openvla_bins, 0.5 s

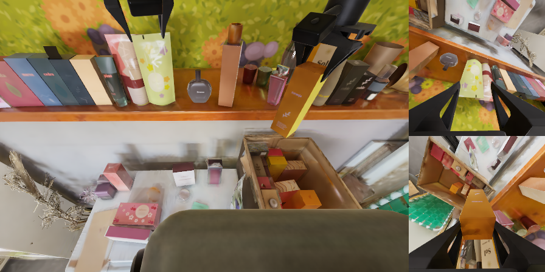R 237 -142 340, 0 69 72, -60 -58 55, 52. L -118 -210 312, -9 49 87, -93 27 -25, 61. Base. Camera 671, 0 -69 -72

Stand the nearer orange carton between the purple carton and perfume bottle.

109 90 145 126 134 137 129 128 128 128 128 128 129 172 128 128 128
